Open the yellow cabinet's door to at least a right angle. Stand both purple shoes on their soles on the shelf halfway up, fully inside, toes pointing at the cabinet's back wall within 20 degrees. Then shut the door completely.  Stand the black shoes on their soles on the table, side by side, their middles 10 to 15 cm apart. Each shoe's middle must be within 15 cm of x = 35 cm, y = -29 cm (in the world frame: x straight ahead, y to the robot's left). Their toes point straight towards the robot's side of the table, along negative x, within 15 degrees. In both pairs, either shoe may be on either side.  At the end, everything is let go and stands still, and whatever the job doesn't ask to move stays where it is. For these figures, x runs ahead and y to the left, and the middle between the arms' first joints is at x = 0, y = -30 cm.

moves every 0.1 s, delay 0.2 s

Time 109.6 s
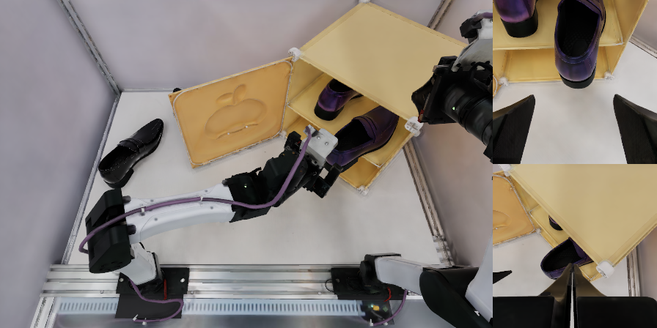C559 R572598347495536593600497506000 L540652343569523568570501428085

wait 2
L501502501
L501502501
hold
L501502501
L505507502501501500500
L509511504501501499500
L514525507501502499500
L517537510502503499500
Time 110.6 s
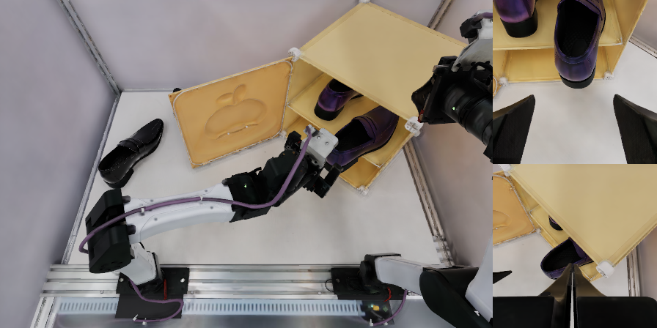C559 R572598347495536593600497506000 L541653343570523568569501428085

L513534509502503500500
L511539514502502500500
L512538518503502500500
L509531519504501499500
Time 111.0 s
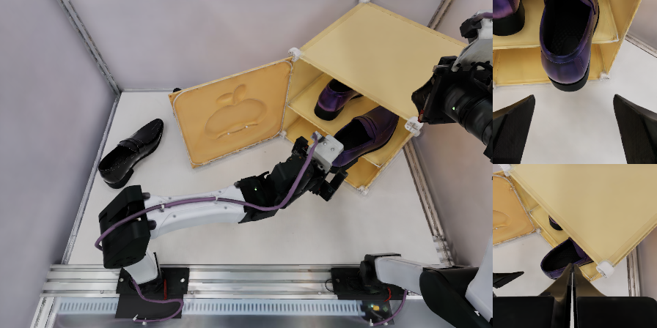C559 R572598347495536593600497506000 L546660343572523565567500426085

L513528524504500499500
L517520526504500498500
L520513529504500497500
L522506532504500497500
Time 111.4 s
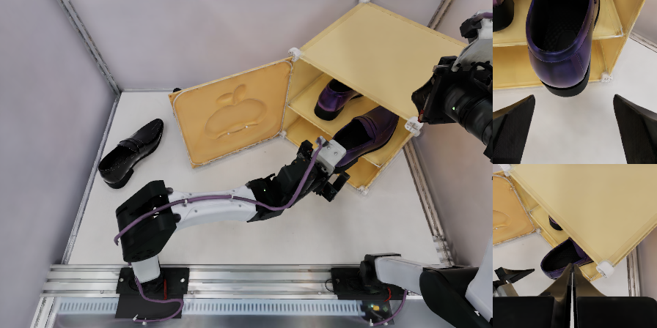C559 R572598347495536593600497506000 L551669348573522564566501425085

L517500529503500498500
L513498525503500498500
L510498518
L507500514
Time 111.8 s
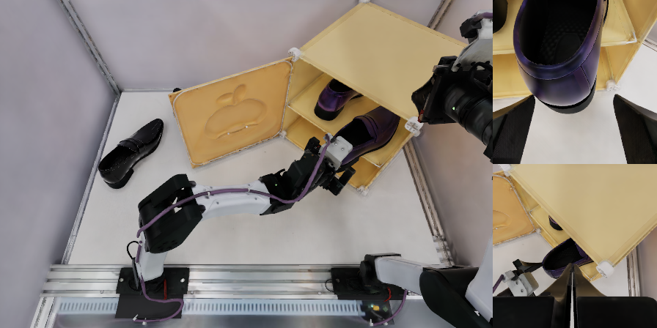C559 R572598347495536593600497506000 L557673355573522565566501425085

L503502509502501500460
L501501508502501501460
L500501506502501500460
L500501506502500500460
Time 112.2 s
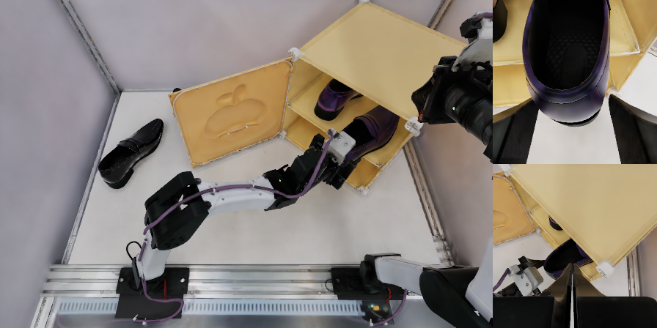C559 R572598347495536593600497506000 L559673357573521565566501425070

L500501506502500500460
L500501506502500500460
L500480507504500495490
L500458507506500491490
